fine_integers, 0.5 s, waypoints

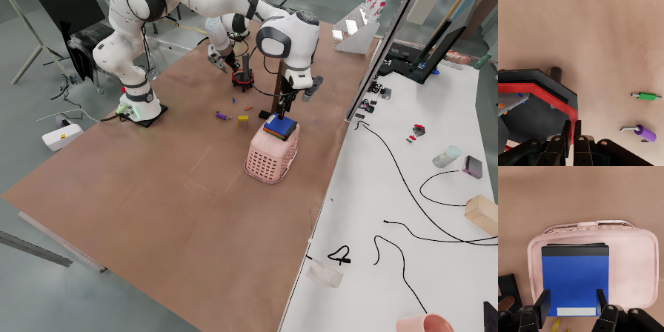R 707 -442 258, 0 0 -100, -10 -99 0, 56. L 263 -33 91, 8 47 -88, -95 29 7, 7. Camera 861 -1149 871, -22 54 -81, 89 44 6
70715,-44164,25799,-31344,1578,52,5634,26349,-3300,9067,-16097,22207,4903,729

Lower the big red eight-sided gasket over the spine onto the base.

70714,-44163,25794,-31347,1575,61,5629,26386,-3314,7621,-16080,22188,4896,210
